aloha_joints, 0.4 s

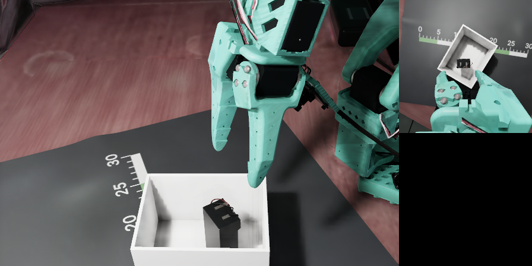R joints -34 -30 19 81 90, 148 105 120, 29 17 -94, 52 -85 1, 44. Camera 133 395 370, 10 -78 -62, -99 -8 -7
[-0.587, -0.531, 0.325, 1.413, 1.575, 0.39]

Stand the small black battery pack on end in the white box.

done
